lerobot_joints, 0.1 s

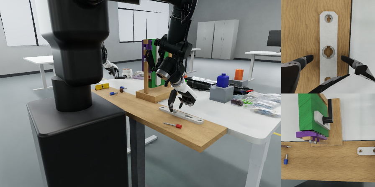R joints 69 -33 -46 92 -57 -42 -18, 344 -236 34, -6 26 -96, 99 13 -3, 54, tips -3 99 205, -4 172 214, -13 120 143, -34 125 145, -52 130 146. L joints -71 23 87 -58 -37 29 -23, 437 486 41, 32 -26 -91, 76 65 8, 14, tips 11 119 204, 12 153 208, 20 120 144, 41 126 145, 59 131 145. Camera -231 -769 348, 55 78 -30, 81 -58 -1
{"right_j1.pos": 68.7, "right_j2.pos": -32.6, "right_j3.pos": -46.2, "right_j4.pos": 91.6, "right_j5.pos": -57.3, "right_j6.pos": -42.2, "right_j7.pos": -17.5, "right_grip.pos": 51, "right_thumb_x.pos": -2.5, "right_thumb_y.pos": 98.5, "right_thumb_z.pos": 205.4, "right_index_x.pos": -4.1, "right_index_y.pos": 172.4, "right_index_z.pos": 213.6, "right_middle_x.pos": -12.7, "right_middle_y.pos": 120.2, "right_middle_z.pos": 143.3, "right_ring_x.pos": -33.8, "right_ring_y.pos": 124.7, "right_ring_z.pos": 144.7, "right_little_x.pos": -51.8, "right_little_y.pos": 130.4, "right_little_z.pos": 146.1, "left_j1.pos": -70.8, "left_j2.pos": 23.5, "left_j3.pos": 86.8, "left_j4.pos": -57.5, "left_j5.pos": -36.8, "left_j6.pos": 28.5, "left_j7.pos": -23.3, "left_grip.pos": 13, "left_thumb_x.pos": 10.7, "left_thumb_y.pos": 118.7, "left_thumb_z.pos": 204.1, "left_index_x.pos": 12.0, "left_index_y.pos": 153.3, "left_index_z.pos": 208.0, "left_middle_x.pos": 20.2, "left_middle_y.pos": 119.6, "left_middle_z.pos": 144.0, "left_ring_x.pos": 40.6, "left_ring_y.pos": 125.6, "left_ring_z.pos": 145.0, "left_little_x.pos": 58.5, "left_little_y.pos": 130.8, "left_little_z.pos": 145.5}

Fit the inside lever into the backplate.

{"right_j1.pos": 68.7, "right_j2.pos": -32.6, "right_j3.pos": -46.2, "right_j4.pos": 91.6, "right_j5.pos": -57.3, "right_j6.pos": -42.2, "right_j7.pos": -17.5, "right_grip.pos": 57, "right_thumb_x.pos": -2.6, "right_thumb_y.pos": 99.3, "right_thumb_z.pos": 205.3, "right_index_x.pos": -4.1, "right_index_y.pos": 171.7, "right_index_z.pos": 213.4, "right_middle_x.pos": -12.7, "right_middle_y.pos": 120.2, "right_middle_z.pos": 143.3, "right_ring_x.pos": -33.8, "right_ring_y.pos": 124.7, "right_ring_z.pos": 144.7, "right_little_x.pos": -51.8, "right_little_y.pos": 130.4, "right_little_z.pos": 146.1, "left_j1.pos": -68.2, "left_j2.pos": 27.3, "left_j3.pos": 89.2, "left_j4.pos": -58.3, "left_j5.pos": -32.3, "left_j6.pos": 29.1, "left_j7.pos": -33.5, "left_grip.pos": 0, "left_thumb_x.pos": 10.7, "left_thumb_y.pos": 118.6, "left_thumb_z.pos": 204.2, "left_index_x.pos": 12.0, "left_index_y.pos": 153.3, "left_index_z.pos": 208.0, "left_middle_x.pos": 20.2, "left_middle_y.pos": 119.7, "left_middle_z.pos": 144.0, "left_ring_x.pos": 40.6, "left_ring_y.pos": 125.6, "left_ring_z.pos": 145.0, "left_little_x.pos": 58.5, "left_little_y.pos": 130.8, "left_little_z.pos": 145.5}
